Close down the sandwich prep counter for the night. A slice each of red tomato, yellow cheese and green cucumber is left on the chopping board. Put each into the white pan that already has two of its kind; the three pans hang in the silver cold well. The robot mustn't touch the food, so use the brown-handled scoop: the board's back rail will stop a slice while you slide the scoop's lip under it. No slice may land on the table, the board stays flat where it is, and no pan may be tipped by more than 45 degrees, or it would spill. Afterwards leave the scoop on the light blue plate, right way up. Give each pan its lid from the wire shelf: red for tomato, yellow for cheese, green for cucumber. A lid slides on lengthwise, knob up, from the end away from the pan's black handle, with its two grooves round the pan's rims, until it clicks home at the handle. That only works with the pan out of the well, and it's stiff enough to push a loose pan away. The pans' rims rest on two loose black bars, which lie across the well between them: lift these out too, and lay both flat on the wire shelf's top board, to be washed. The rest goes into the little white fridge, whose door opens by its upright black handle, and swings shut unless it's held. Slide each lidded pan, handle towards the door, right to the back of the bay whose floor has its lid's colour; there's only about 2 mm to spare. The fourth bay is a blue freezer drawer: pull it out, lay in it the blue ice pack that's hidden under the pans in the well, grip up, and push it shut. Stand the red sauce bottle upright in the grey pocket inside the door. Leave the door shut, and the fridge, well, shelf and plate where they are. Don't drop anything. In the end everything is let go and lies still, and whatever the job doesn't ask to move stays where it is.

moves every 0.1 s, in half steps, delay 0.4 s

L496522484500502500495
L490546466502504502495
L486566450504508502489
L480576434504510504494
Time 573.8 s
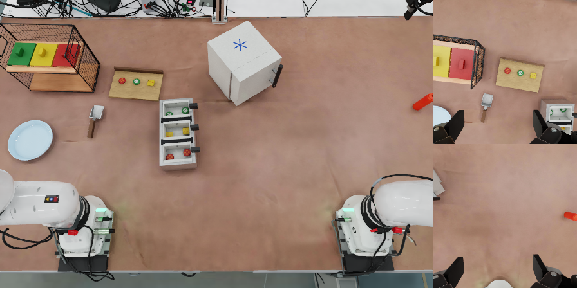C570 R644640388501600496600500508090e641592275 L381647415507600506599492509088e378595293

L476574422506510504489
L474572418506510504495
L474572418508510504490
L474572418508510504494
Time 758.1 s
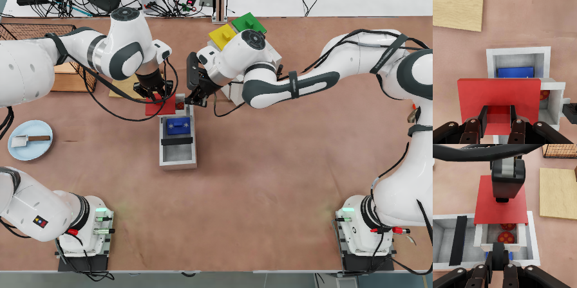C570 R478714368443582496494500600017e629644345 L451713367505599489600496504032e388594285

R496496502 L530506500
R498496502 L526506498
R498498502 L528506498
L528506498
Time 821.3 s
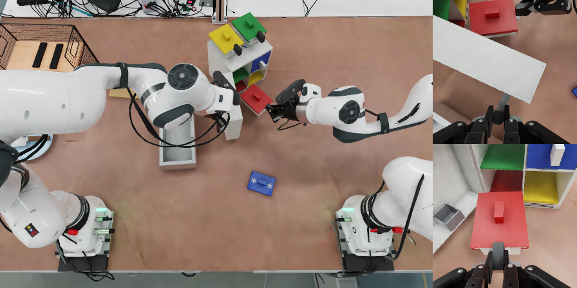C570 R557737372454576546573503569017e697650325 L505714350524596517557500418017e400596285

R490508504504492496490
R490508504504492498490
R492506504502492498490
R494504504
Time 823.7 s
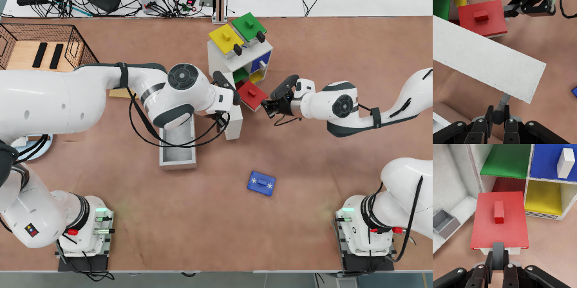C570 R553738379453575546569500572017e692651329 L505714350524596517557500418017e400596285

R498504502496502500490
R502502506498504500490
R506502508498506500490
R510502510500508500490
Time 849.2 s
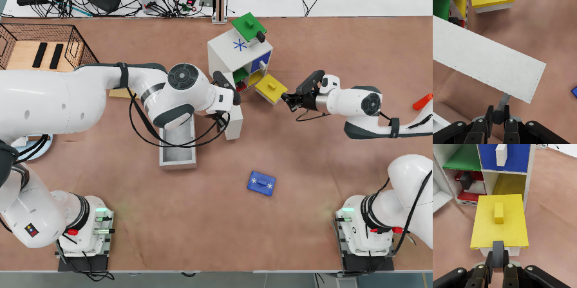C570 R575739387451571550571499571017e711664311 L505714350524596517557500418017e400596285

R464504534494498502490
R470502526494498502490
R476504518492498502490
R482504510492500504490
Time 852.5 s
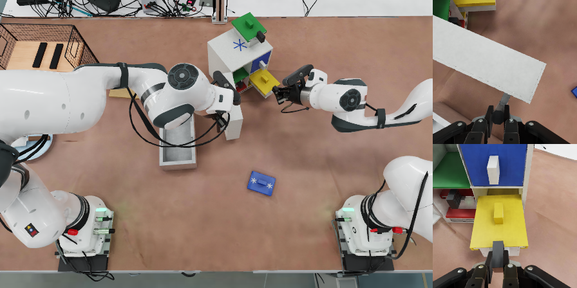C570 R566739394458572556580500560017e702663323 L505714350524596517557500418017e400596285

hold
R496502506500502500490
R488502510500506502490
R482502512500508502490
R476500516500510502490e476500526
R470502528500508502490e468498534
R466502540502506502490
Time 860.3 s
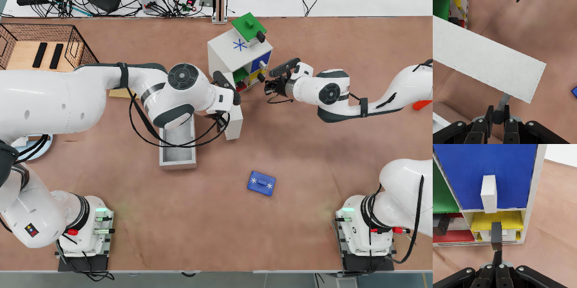C570 R557741407462570560584499554000e689661335 L505714350524596517557500418017e400596285

R482510514494498502500
R484510510494498502500
R486512506492498502500
R486512506492498502500
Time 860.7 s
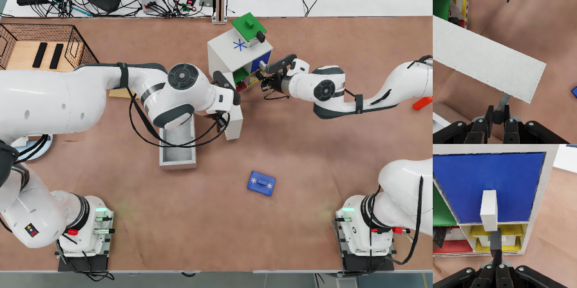C570 R554740411463569562584497554000e686661337 L505714350524596517557500418017e400596285

R484512508492498502500
R486514504490496502500
R488514502490496502500e494514506
R488512502490496502500e494514506
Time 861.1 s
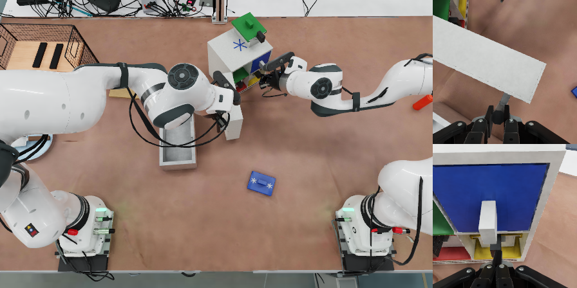C570 R552740413463569562584497554000e684661338 L505714350524596517557500418017e400596285

R488512504492496502500
R488510504492496502500
R488510504492496502500
R490508504494496502500
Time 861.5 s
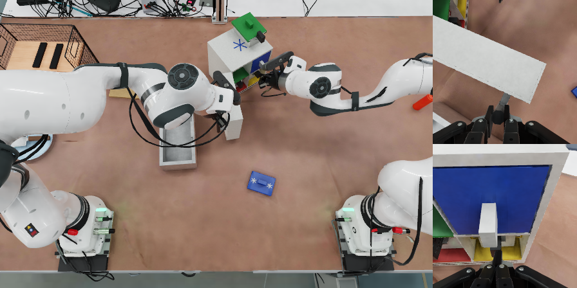C570 R552740414463569562584497553000e683661339 L505714350524596517557500418017e400596285

R490506504496496502500
R490506504
R490506504
R490506504
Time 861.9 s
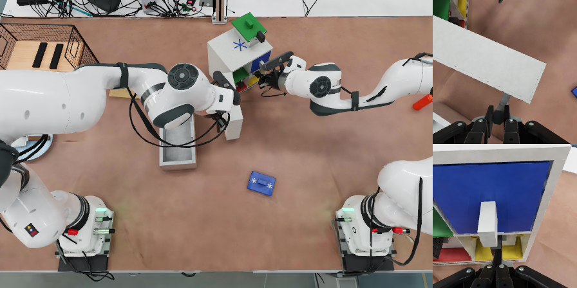C570 R552741414463570561585498553000e683661339 L505714350524596517557500418017e400596285

R490506504
R490506504
R490504504
R492504504
R492504504
R492504504
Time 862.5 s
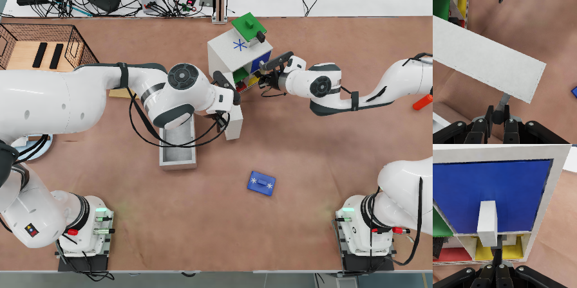C570 R552741414462570561584499554000e683661339 L505714350524596517557500418017e400596285

R504498484
R518492464
R530478444496496500540
R544464426496498500540
R552442422496498500540
R558430426496500498529
R552418442498500494516
R542414458498500490500
R532414470498500488500
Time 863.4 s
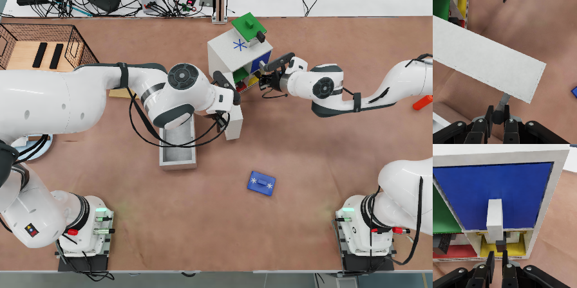C570 R552738410460569560584501555021e685660337 L505714350524596517557500418017e400596285

R528414478500500488500
R526416480500500488500
R528418482500500488500
R530420484498500488500
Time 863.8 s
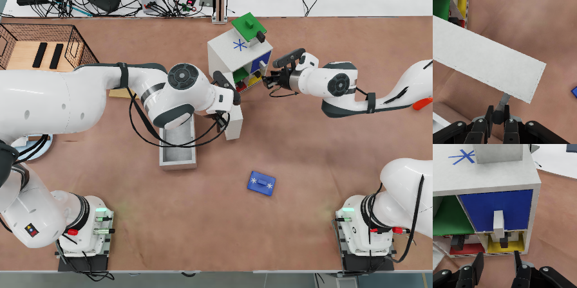C570 R555726405458569559584504554044e692655331 L505714350524596517557500418017e400596285

R532420484498500488500
R530422488500500490500
R528422494500500490500
R522424504500500490500
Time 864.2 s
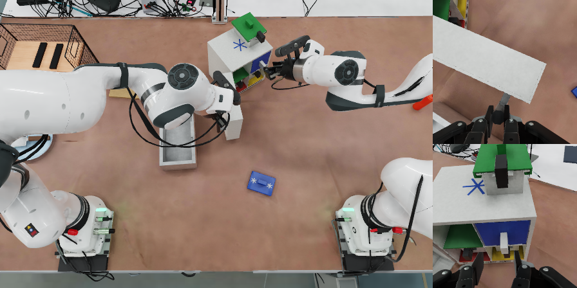C570 R554711405459570559584504554044e692648329 L505714350524596517557500418017e400596285

R516426516498500490500
R506432532500502490500
R496440546500502490500
R484454552500502490500
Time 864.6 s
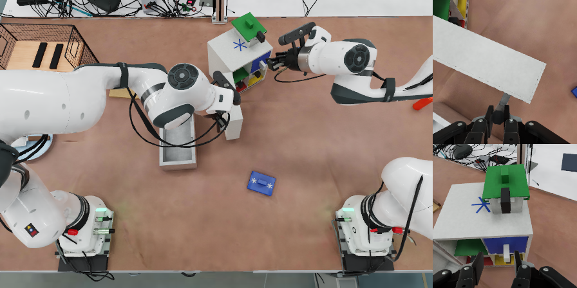C570 R554698405459570558584503555044e692643326 L505714350524596517557500418017e400596285

R478466552498500490500
R480476546498500490500
R492488532498500490500
R500496528498500492500
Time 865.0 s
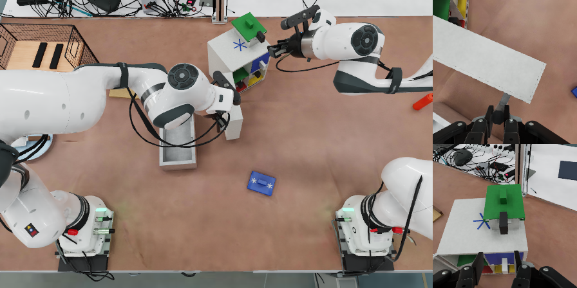C570 R553687410459570559584503555044e690640326 L505714350524596517557500418017e400596285

R506500524498500492500
R510500522498500492500
R510500520498500492500
R508502518498500492500
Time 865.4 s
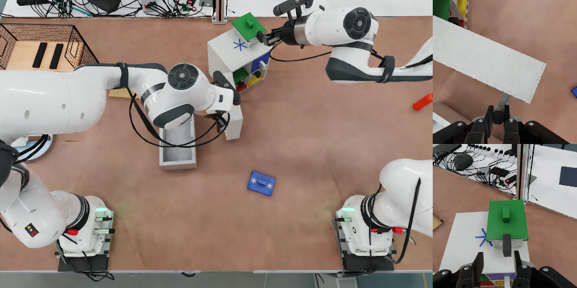C570 R548681416460570559584503555044e684639330 L505714350524596517557500418017e400596285

R508502518498500490500
R508504516498500490500
R510504516498500490500
R514506512498502490500
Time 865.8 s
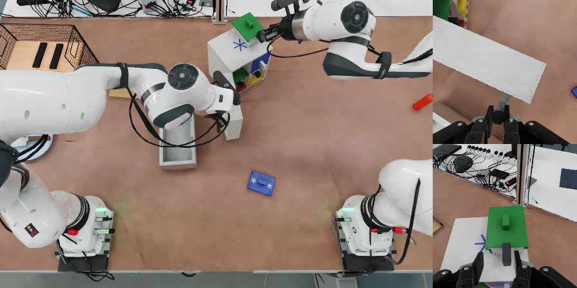C570 R546680419459570559584503555044e682639332 L505714350524596517557500418017e400596285

R518508508498502490500
R520510504498502490500
R522510502498500492500
R522512500498500492500
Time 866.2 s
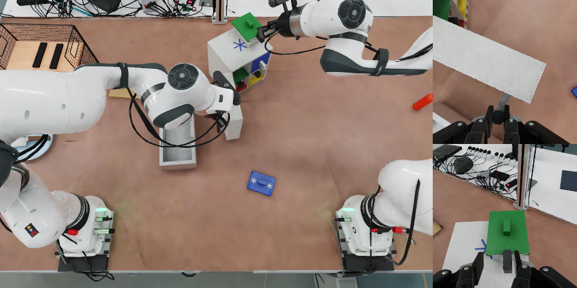C570 R544679421459570559584503555044e680640333 L505714350524596517557500418017e400596285

R520510500498500492500
R518506500
R514502500
R510500500
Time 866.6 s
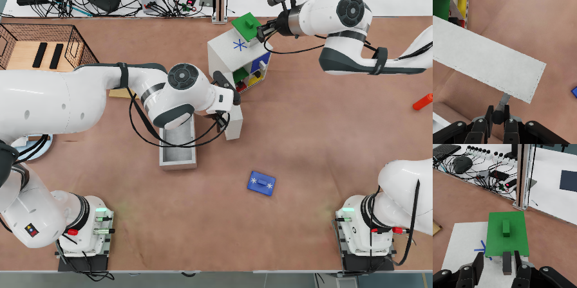C570 R544679422460571558584502555044e679639334 L505714350524596517557500418017e400596285

R506500498
R500502496
R498502494 L498498504
R496502494
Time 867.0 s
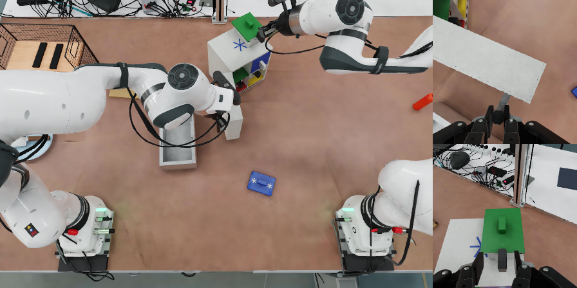C570 R546680422463572558584500554044e679638333 L505714350524596517557500418017e400596285

R498502494
R498500496
hold
L498498504
hold
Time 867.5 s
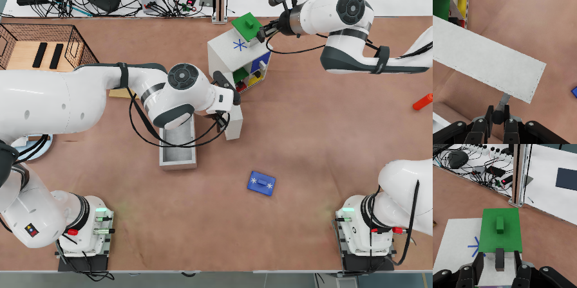C570 R547680422463572558584499554044e679637333 L505714350524596517557500418017e400596285

R496522502500500502495 L498498504
R494540506500502502495
R492540506500502502495
R488542510
R484536514504502504500 L498498504
R480534516506502506500
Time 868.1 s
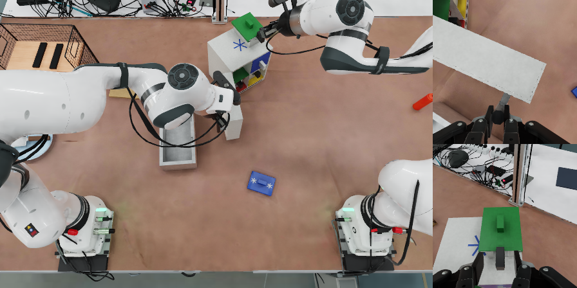C570 R547681422463573558584499554042e679637333 L505714350524596517557500418017e400596285

R478530516506502506500
R476526514506504506500
R474520512504502506500
R474518512504502508500
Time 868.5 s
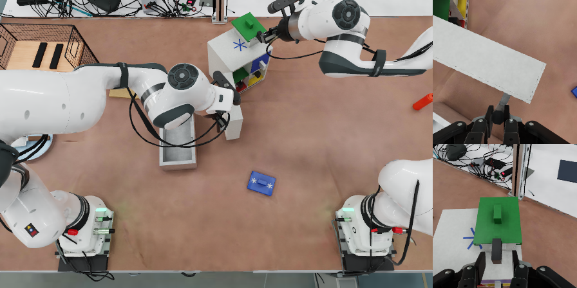C570 R548688422464574556584499555039e679638333 L505714350524596517557500418017e400596285

R474516514504502508500
R474518516506502508500 L498498504
R474516516506502508500 L498498504
R474510514504502508500 L498498504
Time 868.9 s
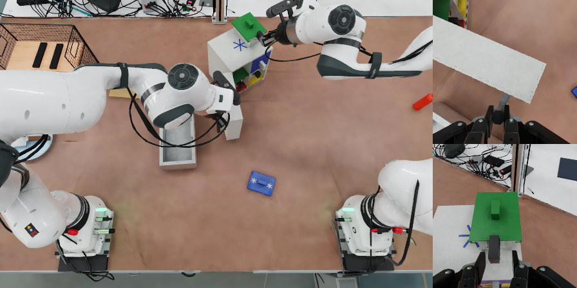C570 R548692423465575557584498555039e678639334 L505714350524596517557500418017e400596285

R474506512504502508500
R474500512504502508500 L498498504
R476500512504502508500
R476500512506502506500
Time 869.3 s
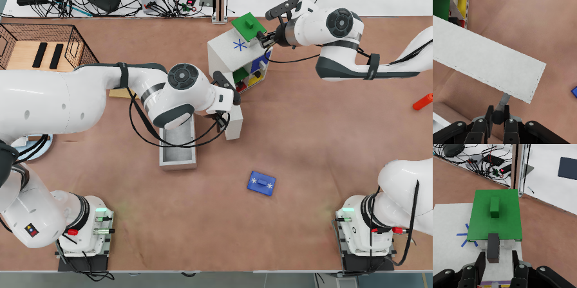C570 R548694423465574557584498554039e678639334 L505714350524596517557500418017e400596285

R478500512504502506500
R484500510 L498498504
R492500510 L498498504
R500498506
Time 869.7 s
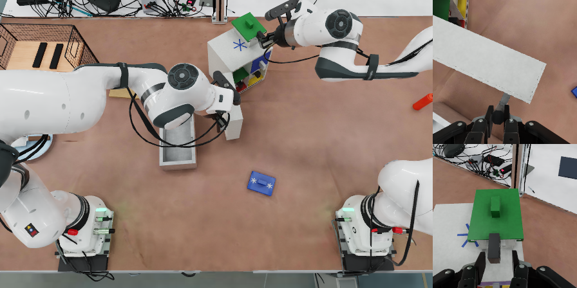C570 R547695423464574557584499554039e678640335 L505714350524596517557500418017e400596285

R504498504
R506498500
R504498498 L498498504
R504498498
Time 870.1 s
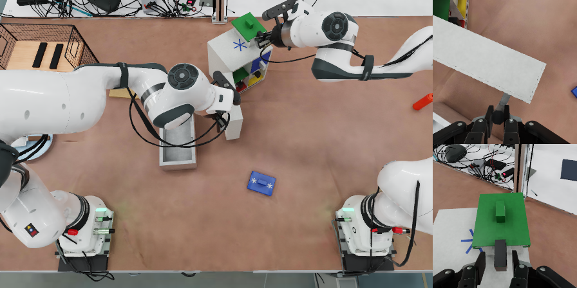C570 R544695424462572558584501554039e677643337 L505714350524596517557500418017e400596285

R504498498
R504498498 L498498504
R504498498
R504498498
R504498498
R504498498502500498461
R504498498502500498461 L498498504
R504500498502500498462 L498498504
R504500498500500498479
